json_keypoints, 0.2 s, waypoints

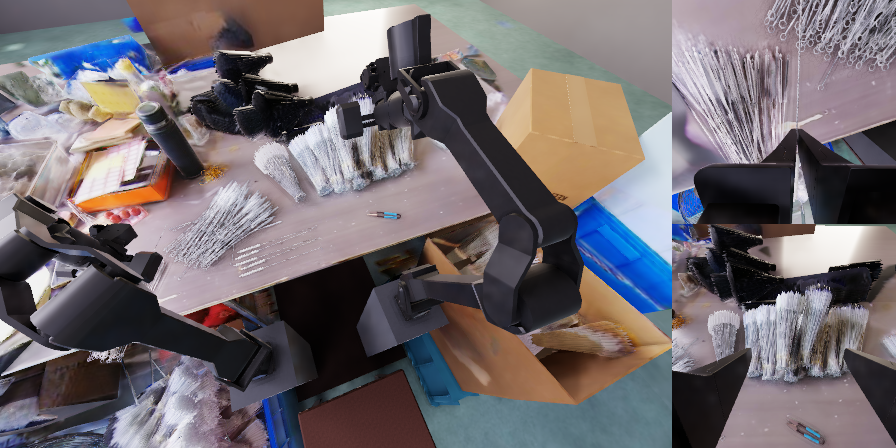R 350 -198 295, 79 -3 -61, -2 -100 2, 86. L 250 408 88, -2 -1 -100, -37 -93 2, 0. Camera -72 29 621, 49 -17 -85, -33 -95 -1
{"right": {"points": [255.8, -194.8, 368.5, 351.6, -145.4, 293.8, 349.1, -251.3, 295.7]}, "left": {"points": [252.3, 409.6, 207.7, 246.0, 398.6, 88.0, 253.4, 417.1, 87.5]}}

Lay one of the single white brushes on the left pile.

{"right": {"points": [255.5, -194.8, 368.4, 351.3, -145.4, 293.6, 348.9, -251.4, 295.6]}, "left": {"points": [263.1, 467.3, 185.5, 259.0, 455.7, 65.7, 262.8, 475.4, 65.3]}}
